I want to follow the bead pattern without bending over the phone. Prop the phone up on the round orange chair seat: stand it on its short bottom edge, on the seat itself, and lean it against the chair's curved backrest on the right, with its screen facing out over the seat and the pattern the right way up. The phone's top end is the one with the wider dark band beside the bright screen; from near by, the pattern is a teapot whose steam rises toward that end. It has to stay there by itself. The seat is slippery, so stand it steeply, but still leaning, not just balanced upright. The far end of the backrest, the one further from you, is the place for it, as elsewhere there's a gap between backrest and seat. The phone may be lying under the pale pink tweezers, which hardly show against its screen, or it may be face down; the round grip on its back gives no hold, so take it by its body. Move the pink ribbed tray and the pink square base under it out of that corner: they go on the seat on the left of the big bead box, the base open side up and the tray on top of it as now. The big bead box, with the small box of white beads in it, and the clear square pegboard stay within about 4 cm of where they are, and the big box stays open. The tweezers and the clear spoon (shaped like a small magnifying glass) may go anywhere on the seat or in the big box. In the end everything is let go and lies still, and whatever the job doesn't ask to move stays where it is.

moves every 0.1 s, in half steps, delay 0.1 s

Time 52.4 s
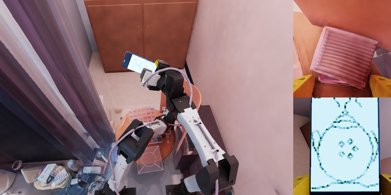C549 R502614394458511590538412528075 L523717385505577563599506485065

L504504500
L504504500
L504504500
L504504500
L502504500
L502504500
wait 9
L500504498500502500495
L500508498500502500495
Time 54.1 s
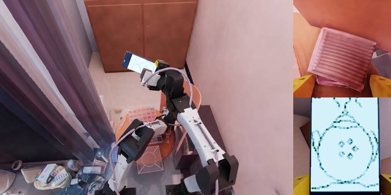C549 R502614394458511590538412528075 L524717386505577563599506484064

L498510498500502500494
L496510496500500500494
L495508493498500502494
L493508491
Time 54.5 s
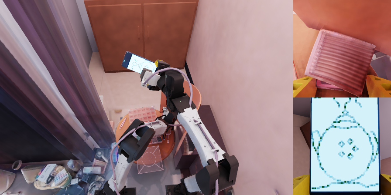C549 R502614394458511590538412528075 L524718386506576564599505485056

L495506491498502502494
L495504491498500502495
L495504491498500502494
L495504493498502502494
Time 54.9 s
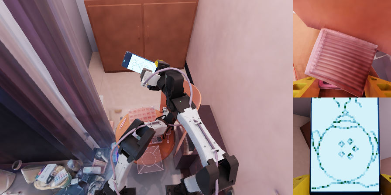C549 R502614394458511590538412528075 L524718386506576564599506485049

L495504491498502502494
L495504491498502502495
L495504491498500502495
L495504491498500502507
L495504491
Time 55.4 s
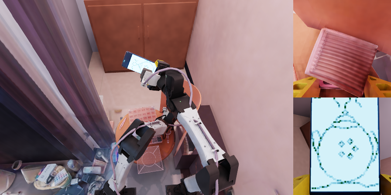C549 R502614394458511590538412528075 L524718386506576564599506485048

L495504491
L495504491
L495504493
L495504493
L495504493
L495504493
L495504493
L495504493
L495504493
L495504493
L495504493
L496504496
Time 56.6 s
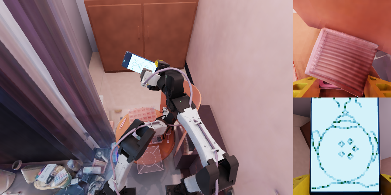C549 R502614394458511590538412528075 L524718386505576564599506485048

L496504496
L500478498502502496500
L506454501507502495500
L508434497507502493500
L513412495509502491500
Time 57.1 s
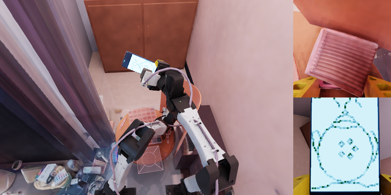C549 R502614394458511590538412528075 L523718385505577564599506485048

L495396487509502491500
L480386484509502491500
L458396482509502491500
L445410486511502489500
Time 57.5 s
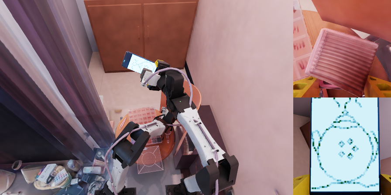C549 R502614394458511590538412528075 L520709380505578562598507484048

L433426487509502493500
L425440488509502495500
L427446488509504495500
L429450485509506495500
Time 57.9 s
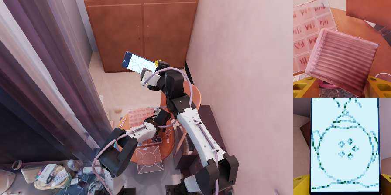C549 R502614394458511590538412528075 L508703374505578562599506485048

L431452487511508493500
L431454487511508493500
L431458485511508495500
L460462496511508495500
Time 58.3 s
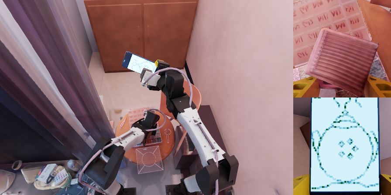C549 R502614394458511590538412528075 L494702368505579562599506485048

L460462496513508495500
L451462491513508493500
L431462483513506495500
L458458498513508495500
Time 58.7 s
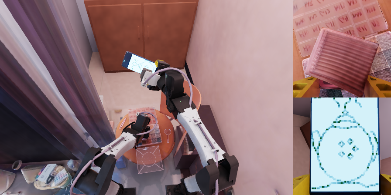C549 R502614394458511590538412528075 L484701363506579562599505484048

L460462496513508495500
L451468487510508497500
L434470479510508497500
L459466492512508497500
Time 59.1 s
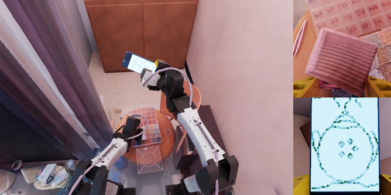C549 R502614394458511590538412528075 L472700359506577563599505486048

L461474490512510499500
L451484483510510499500
L434488475510508499500
L438492476510510501500
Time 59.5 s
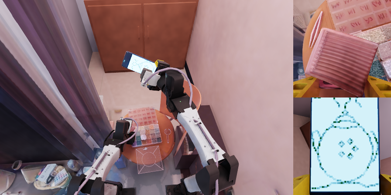C549 R502614394458511590538412528075 L463701355505577564599505486048

L450496477510512501500
L460498480510512501500
L469494487510512501500
L486496497510514499500
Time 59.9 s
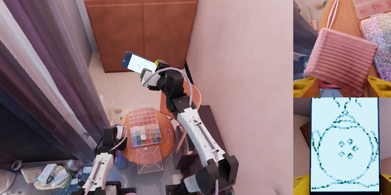C549 R502614394458511590538412528075 L452705348505578563599505487048

L497498506510514499500
L503498510508512499500
L503496512508508499500
L501496512506506499500
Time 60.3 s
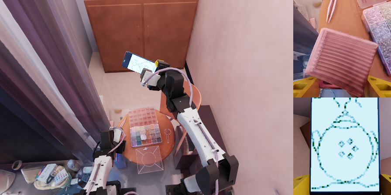C549 R502614394458511590538412528075 L452708346507578562599504484048

L499496510506506499500
L499496512506506499500
L499496512508506501500
L499492514508506501500
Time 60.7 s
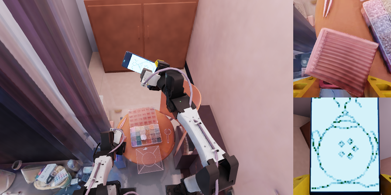C549 R502614394458511590538412528075 L452711345508579561598503483048

L498486516508504499500
L498480518510504499500
L498478518510504499500
L498478518510504499500
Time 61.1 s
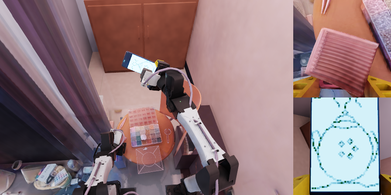C549 R502614394458511590538412528075 L452712345509579561598503482048

L498478518510504499500
L498478518510504499500
L498478518510504501500
L498478518510504501500
L498478518510502501500
L498478518510502499500
L498478518510502499500
L498478518510502501500
L498478518510502501500
L498478518510502499500
L498478518510502499500
L498478520510502501500
L498478520510502501500
L498476520510502499500
L498478518510502499500
L498478518510502501500
L498478518510502501500
L498478518510502499500
L498476520510502499500
L498476520510502501500
L498476520510502501500
L501490530510504499500
L502502538510504499500
L504506535506504499500
L505508527504504498500
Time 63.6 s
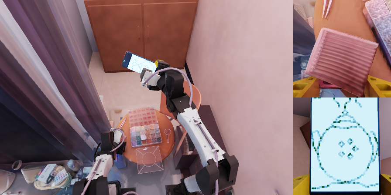C549 R502614394458511590538412528075 L452714347509578562598503482048

L505500531508504499500
L505500531508502499500
L506496525508502499500
L504496522506502499500
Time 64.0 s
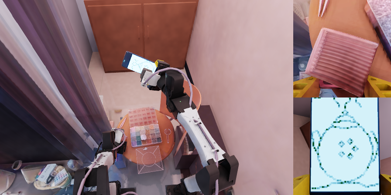C549 R502614394458511590538412528075 L452717349509578561598503481048

L502494524508500501500
L501498526506500501500
L502500524
L500500520
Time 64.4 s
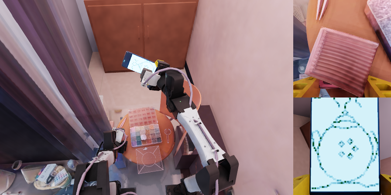C549 R502614394458511590538412528075 L453718351509577563598504480048

L501500514
L501498510
L501498510
L501498510
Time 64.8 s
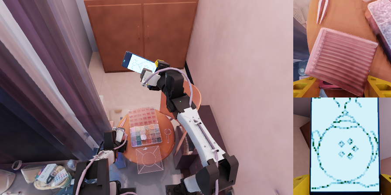C549 R502614394458511590538412528075 L453719352509576564598504480048

L501498510
L501498510
L501498510
L501498510
L501498510500500498519
L501498510500500498519
L501492512502500498510
L501490512
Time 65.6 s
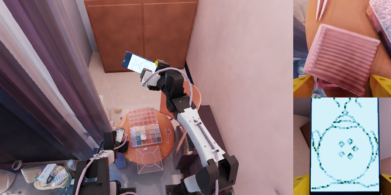C549 R502614394458511590538412528075 L453720352509577563598504481065

L501490512
L501492512
L494464516510500501500
L488436521516500502500
L486410515518498500500
L488388517522498498500
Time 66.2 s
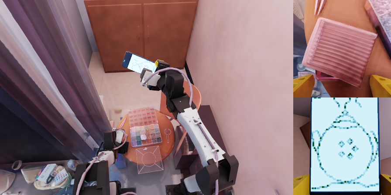C549 R502614394458511590538412528075 L453718349509579561598503481065

L496360538526492487500
L504342559525488476500
L511328571524482466500
L508368557523486474500
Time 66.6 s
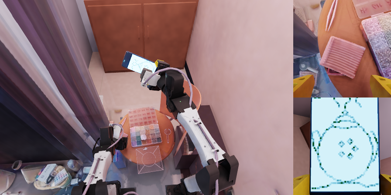C549 R502614394458511590538412528075 L453703351511577563599498486065

L511366551521484470500
L514358544516482465500
L516328556520478462500
L511362547521484472528
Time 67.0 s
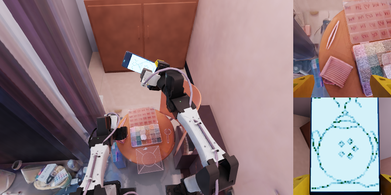C549 R502614394458511590538412528075 L454686357514573567599484496065

L514372542517484470528
L518372538512484465514
L521340548516482459500
L523324551519480456500
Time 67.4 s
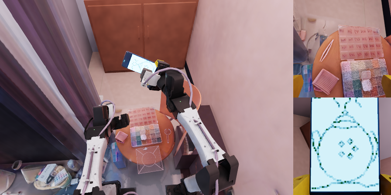C549 R502614394458511590538412528075 L455669363517569571595470506093

L523326547517480453500
L524330543515480453500
L526332539515480453500
L526332537515480453500
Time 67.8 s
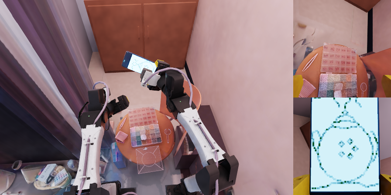C549 R502614394458511590538412528075 L458645370521562576586451515093

L527332533517478451500
L527332531517478451500
L529338527517478453500
L527342527517478453500
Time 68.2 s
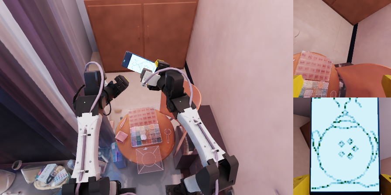C549 R502614394458511590538412528075 L462622376525553581571433522093

L526356523517478455500
L522364520516476457500
L522392522514478461500
L519414526512480465500
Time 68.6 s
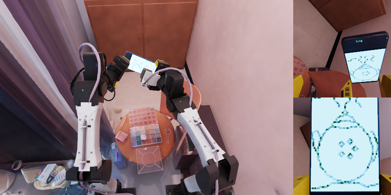C549 R502614394458511590538412528075 L467602381527543586553419524093

L511458525506486477500
L506482525503490486500
L502492518503494492500
L502492516504496496500
